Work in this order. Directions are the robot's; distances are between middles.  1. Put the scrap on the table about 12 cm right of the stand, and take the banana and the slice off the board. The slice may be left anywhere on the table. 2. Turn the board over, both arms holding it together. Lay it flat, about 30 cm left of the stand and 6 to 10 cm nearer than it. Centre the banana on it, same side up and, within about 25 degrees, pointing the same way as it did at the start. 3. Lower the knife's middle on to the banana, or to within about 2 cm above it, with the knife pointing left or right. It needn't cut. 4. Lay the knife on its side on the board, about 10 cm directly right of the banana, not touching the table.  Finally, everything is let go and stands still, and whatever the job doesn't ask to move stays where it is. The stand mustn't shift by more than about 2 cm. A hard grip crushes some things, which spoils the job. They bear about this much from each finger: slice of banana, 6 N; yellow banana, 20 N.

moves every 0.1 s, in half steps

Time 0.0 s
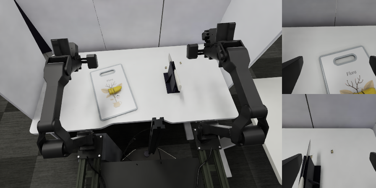C561 R575636385488561578599505512087 L429641377496561579600501504086

R500522518495512503460
R501546535489524509460
R502572555484538512467
R503586566481544515489
R502592574478548516507
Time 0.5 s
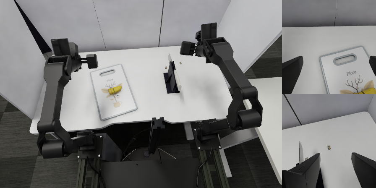C561 R575652397502570571598513484039 L429641377496561579600501504086

R503590572478550516500
R502590574480550517500
R503594572478550516500
R502594574480550517500
R499592571480548517500
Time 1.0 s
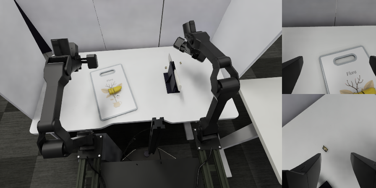C561 R576676414519584551579518442038 L429641377496561579600501504086

R500592569478548516500
R502590571478548516500
R500584551479534511500
R502576531483522507500
R502570513483508501500
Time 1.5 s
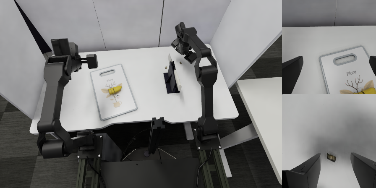C561 R576698425524593529557511419038 L429641377496561579600501504086

R499566504483502498500
R500536500490500499500
R499510501
hold
hold
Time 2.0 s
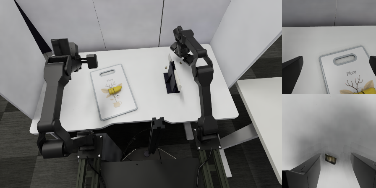C561 R576704425524594523556506418038 L429641377496561579600501504086

hold
hold
R496514504
R491528508
R490532505
R492528501
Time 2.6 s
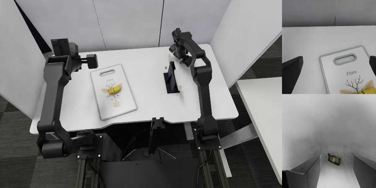C561 R574709426524594523557506418038 L429641377496561579600501504086

R496522499
R499514499
R499510499
R499508499
R501506499
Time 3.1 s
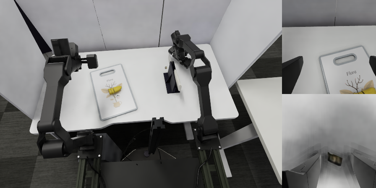C561 R574713426524594523557506418038 L429641377496561579600501504086

hold
hold
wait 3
R500504500
R499508499
R499508499
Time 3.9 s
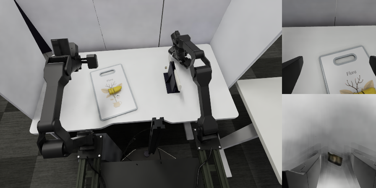C561 R574713426524594524557506418038 L429641377496561579600501504086

R500500500
R500500500
hold
hold
hold
R499504499500500500495
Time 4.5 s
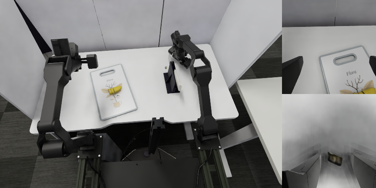C561 R574713426524594523557506418037 L429641377496561579600501504086

R500500500500500500495
R500500500500500500495
R500502500500500500495
R499504499500500500495
R500502497500500500495
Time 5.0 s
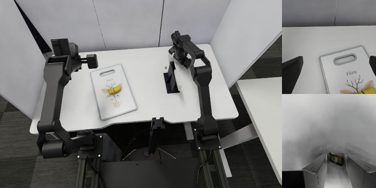C561 R574713425525594524557506418024 L429641377496561579600501504086

R497500500500500500495
R501500499499500499495
R499500501500500500495
R499500501500500500495
R500500500500500500495
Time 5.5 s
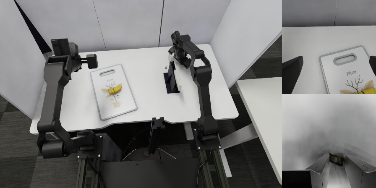C561 R574713425525594523556505418017 L429641377496561579600501504086

R500500500500500500495
R500500500500500500495
R499500501501500501508
hold
hold
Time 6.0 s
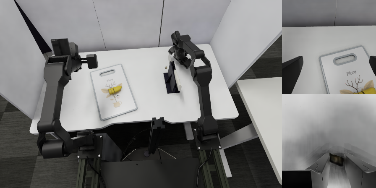C561 R574713425525594524556506418017 L429641377496561579600501504086

hold
hold
R508482497
R512462495
R519466463500504500500
R520480432500508500500
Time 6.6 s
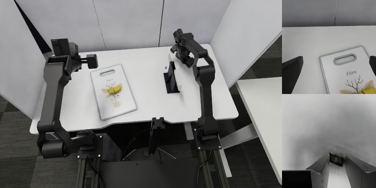C561 R576707423524594524556506417017 L429641377496561579600501504086

R517496411499508499500
R520496408500510500500
R520498405500510500500
R520498405500512500500
R518496407500512500500
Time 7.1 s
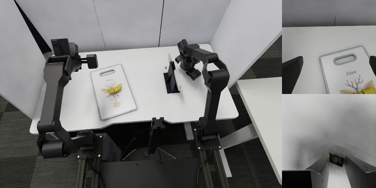C561 R581707397527594520547505412017 L429641377496561579600501504086

R517496408501510499500
R512508436501506499500
R506518463
R503526487
R503528497
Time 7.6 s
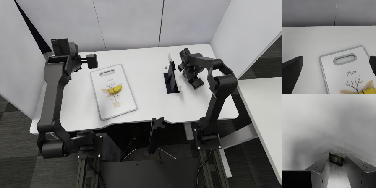C561 R583711385528594520544506410017 L429641377496561579600501504086

R500516503
R501506501
hold
hold
R500498500500502500534 L511520496493514505472
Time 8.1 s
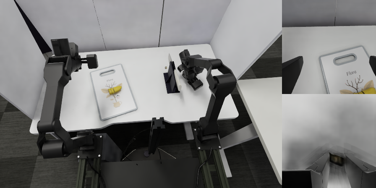C561 R583712385528594520544506410017 L429641377496561579600501504086

R500496500500502500534 L521542494486526509472
R500496500500500500521 L535566491480542514485
L540580488475550516506
R499496501 L544588486473554516500
L544588486473554516500
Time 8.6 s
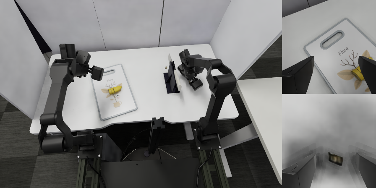C561 R583712385528594519543506410050 L439659375517575564593510464057

R503472500 L544588486474554517500
R504446501 L546586484474554517500
R504426501503500503500 L543586485473556519500
R504420498504500504500 L543586485471556517500
R501406496516502512500 L543584485474554517500
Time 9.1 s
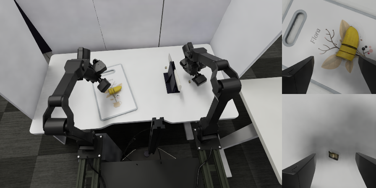C561 R584697385526594522542509410050 L451681370529590532563507423057

R496398489527502521500 L542582486474552517500
R492390485534502528500 L535570488477544514500
R489388479537502530500 L528558490482538511500
R490390472540500530500 L515530495492520506500
R491392468541498529500 L504510498497506503500
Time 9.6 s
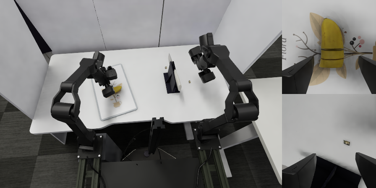C561 R581671381505587550534545418050 L459694367527596510536499407057

R492410469534498522500
R493426475528500517500
R495462485513500509500
R498486493504500504500
hold
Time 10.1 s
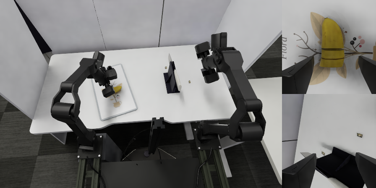C561 R580659378496578562529561426050 L459694367527596510537499407057

hold
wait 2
L494516500
L489532501500496500500
L490538499
L496536499
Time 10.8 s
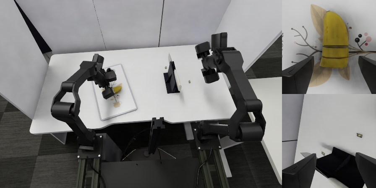C561 R580658378496578563529561426050 L457700367527596511538499408057

L500534500
L499534501
L500520500
L500508497
hold
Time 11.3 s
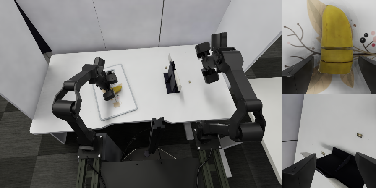C561 R580658378496578563529561426050 L457705367527596511538499408057

hold
hold
L500500500500500500479
L501500501500498500479
L500500500500500500490
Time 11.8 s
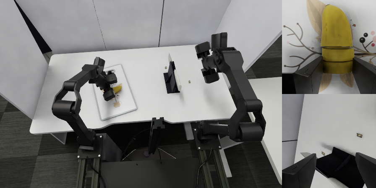C561 R580658378496578563529561426050 L457705367527596511539499408034

hold
hold
hold
hold
L500478500
L500458500
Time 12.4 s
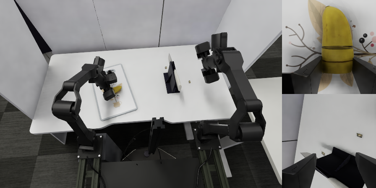C561 R580658378496578563529561426050 L457702367527596511539499408035

L500446500
L500446497
L499466501
L500488500
hold
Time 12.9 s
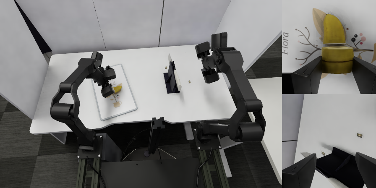C561 R580658378496578563529561426050 L457694367527596510539499408035

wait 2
L479502484
L460502470
L435506450
L423506440
L416506431
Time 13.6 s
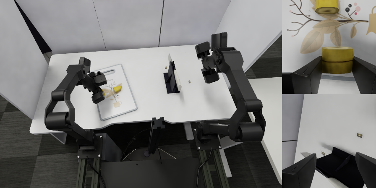C561 R580658378496578563529561426050 L443694357527596511539499408035

L416504431
L415506433500500503500
L414506432
L422508437
L430510443
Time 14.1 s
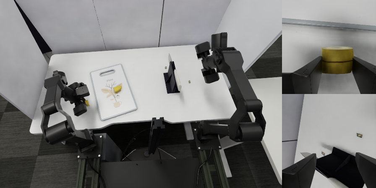C561 R580658378496578563529561426050 L423696341527596512539500408035

L455520463
L475528480
L493534493
L497536497
L501540499
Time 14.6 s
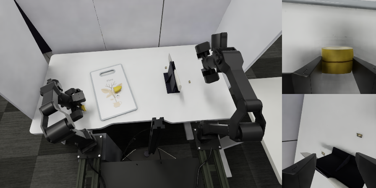C561 R580658378496578563529561426050 L418703337527595512539500408035

L500538500
L500524500
L501508499
hold
hold
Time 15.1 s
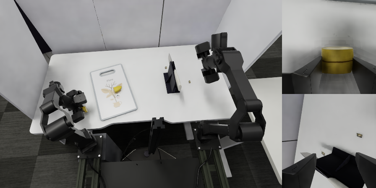C561 R580658378496578563529561426050 L418707337527595512539500408035

hold
hold
hold
L500500500500500500522
L499500501500500500522
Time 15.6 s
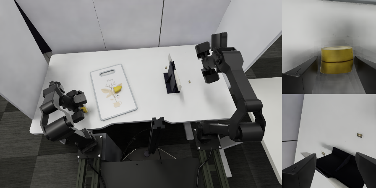C561 R580658378496578563529561426050 L418707337527595512539500408053

L500500500500500500511
hold
L500472500
L500446500
L512430508
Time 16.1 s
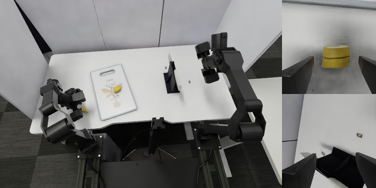C561 R580658378496578563529561426050 L419700337527595512538500408058

L526432515
L558458540
L582484559
L594496569
L594496569500498497500
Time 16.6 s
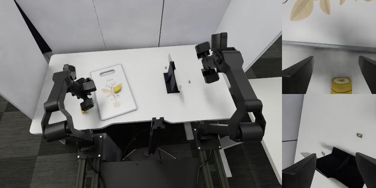C561 R580658378496578563529561426050 L433693348527596511538500408058

L595496571
L596498569
L594498569
L593498566
L577498558
